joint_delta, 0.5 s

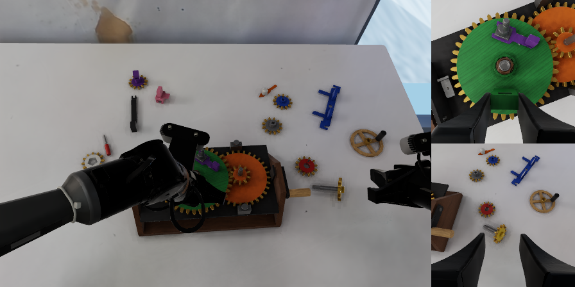R joints -26 53 -36 35 50 -56, 238 -315 197, 65 13 -75, 19 -98 -1, 39. L joints -53 91 -62 13 49 -41, 241 45 129, 31 -10 -95, -32 -95 0, 30. Camera 2 4 683, 52 -3 -85, -2 -100 2

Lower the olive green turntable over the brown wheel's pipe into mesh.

R500500500500500500501 L498500502506498495512
